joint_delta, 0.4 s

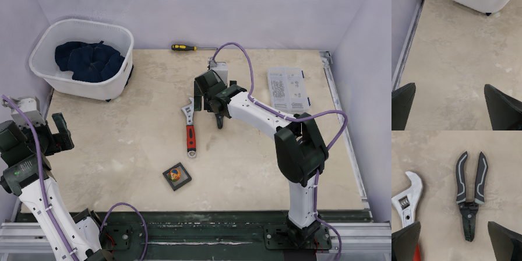R joints 36 114 88 -27 25 29, 430 -60 101, 69 -2 -72, -2 -100 1, 87. L joints 38 45 52 -40 22 13, 231 409 233, 84 17 -52, 21 -98 1, 88. Camera -162 15 962, 49 -1 -87, -1 -100 1

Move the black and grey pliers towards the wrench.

R441519412728502411501 L502502510496509509500
